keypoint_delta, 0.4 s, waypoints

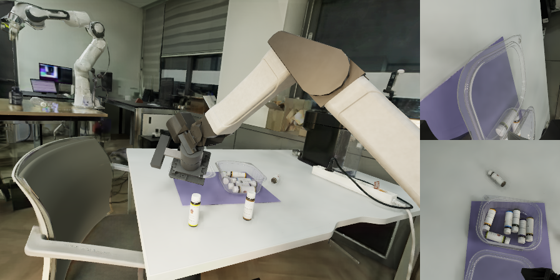R 8 244 625, -4 62 78, 12 -77 62, 50. Camera 307, 2 20 98, 99 -12 0

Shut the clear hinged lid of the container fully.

R503451495460486506508510494
